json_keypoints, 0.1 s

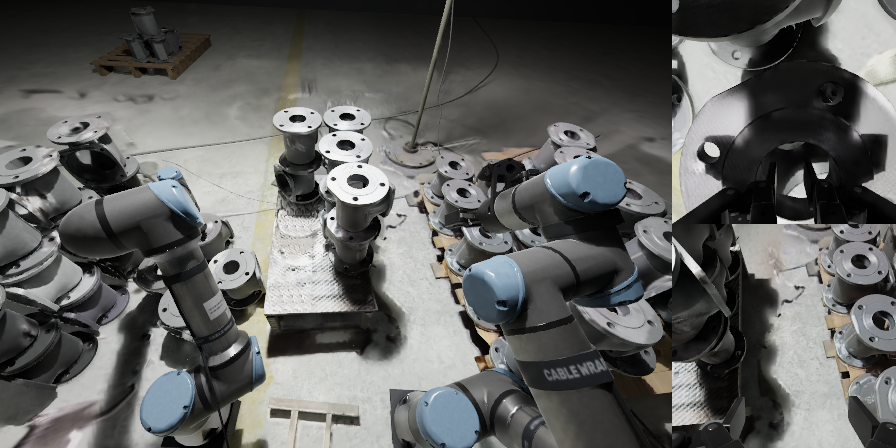R 369 -356 626, 48 2 -88, 2 -100 -2, 87. L 639 557 189, 0 1 -100, 61 80 1, 27. Camera -52 -43 1112, 64 1 -77, 5 -100 3
{"right": {"points": [311.5, -359.0, 730.6, 368.3, -302.5, 626.4, 370.4, -409.9, 624.7]}, "left": {"points": [638.6, 556.3, 309.2, 653.0, 575.8, 189.4, 624.8, 538.6, 189.1]}}

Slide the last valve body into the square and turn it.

{"right": {"points": [311.5, -359.0, 730.7, 368.3, -302.5, 626.4, 370.4, -409.9, 624.7]}, "left": {"points": [627.5, 541.5, 307.7, 637.9, 563.4, 187.8, 617.0, 521.0, 187.6]}}
